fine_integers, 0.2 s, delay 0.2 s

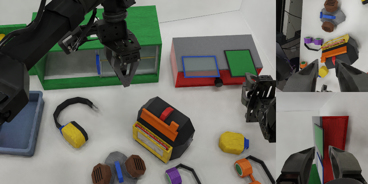R 392 -302 104, 96 -2 -29, -29 2 -96, 29. L 269 60 318, -39 -8 -92, 88 26 -40, 25. Camera -104 59 826, 55 -4 -83, -7 -100 0
39176,-30158,10373,-14018,14510,-10552,2931,26873,5953,31829,-17053,-22613,4392,2472

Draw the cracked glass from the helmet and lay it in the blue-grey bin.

38513,-31373,10369,-13940,14499,-10761,2894,26261,7175,29434,-14980,-22852,8952,2552
